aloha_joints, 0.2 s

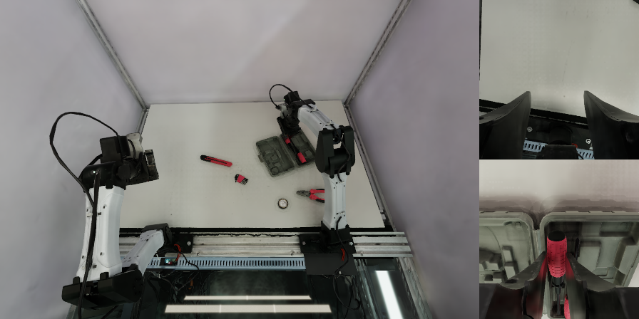R joints 12 132 110 -51 -3 -8, 478 -200 42, 31 11 -95, 35 -94 1, 21. L joints 11 53 62 -66 -2 -1, 196 345 208, 55 12 -82, 21 -98 0, 60. Camera -120 2 851, 51 2 -86, 0 -100 -3
[0.187, 0.932, 1.090, -1.145, -0.032, -0.011, 0.68, 0.208, 2.297, 1.919, -0.890, -0.053, -0.144, 0.24]

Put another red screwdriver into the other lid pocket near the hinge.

[0.187, 0.932, 1.090, -1.145, -0.032, -0.011, 0.68, 0.206, 2.300, 1.915, -0.881, -0.065, -0.150, 0.00]
